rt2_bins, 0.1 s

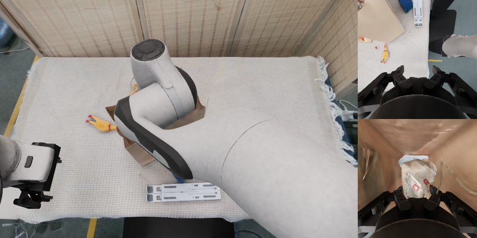R 509 65 193, -2 1 -100, -84 -55 1, 71. L 280 320 291, -4 -1 -100, -100 -2 4, 85. Camera 216 -14 871, 39 2 -92, 4 -100 -1

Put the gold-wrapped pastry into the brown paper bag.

0 128 128 128 128 128 128 42 128 128 128 128 128 128 0
